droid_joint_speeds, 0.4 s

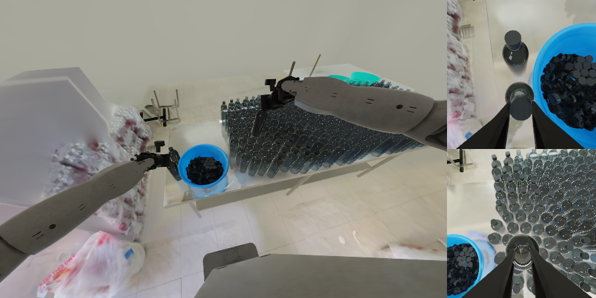R joints -88 -60 92 102 -128 -28 -57, 708 -282 478, 66 -6 -75, -9 -100 0, 21. L joints 54 63 -77 -101 97 31 -33, 640 292 250, 58 -10 -81, -17 -99 0, 27. Torso joints -41. Base. Head -11 50. Camera 168 46 853, 62 -12 -77, -20 -98 -1

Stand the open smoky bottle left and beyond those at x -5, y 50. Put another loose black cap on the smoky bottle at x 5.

[0.00, 0.00, 0.00, 0.00, 0.00, 0.00, 0.00, 0.89, 0.01, -0.04, -0.01, 0.07, 0.00, 0.05, 0.00, 0.84, 0.000, 0.000, 0.000, 0.000, 0.00, 0.00]
